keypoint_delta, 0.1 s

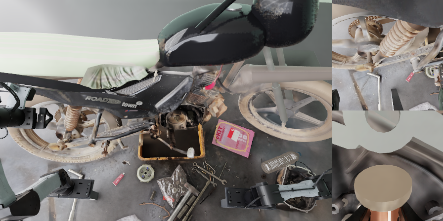R 881 1287 168, 18 97 18, 35 11 -93, 25. L -442 619 311, 3 88 48, 100 -1 -6, 98. Camera 1325, 2 88 48, 100 -2 0

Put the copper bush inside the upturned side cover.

R503498495508501482490496530 L500500500
